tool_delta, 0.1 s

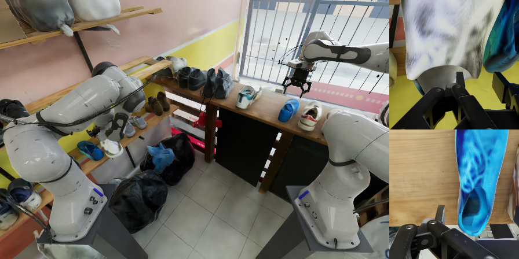R 571 592 929, -11 98 -16, 79 -1 -61, 88. L -687 802 860, -54 79 28, -60 -13 -79, 43. Camera 720, -3 67 74, 100 4 0

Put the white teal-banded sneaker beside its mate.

R500500500500500500501 L495497518501498505501
